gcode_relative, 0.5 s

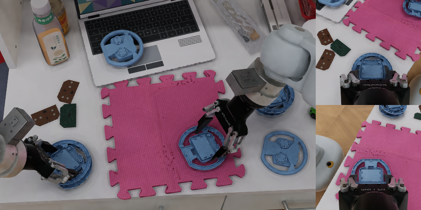R 512 -101 32, -15 48 -87, 95 30 0, 69. L 517 201 27, 25 -42 -87, -82 -57 4, 76. Camera 86 59 1007, 48 -6 -87, -13 -99 0

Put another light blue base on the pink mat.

T1 G91 G1 X24.2 Y-38.8 Z29.1 A-3.9 B-0.8 C-2.7 S68.7
T2 G91 G1 X-0.3 Y-1.2 Z0.2 A-0.1 B0.0 C-0.1 S53.9
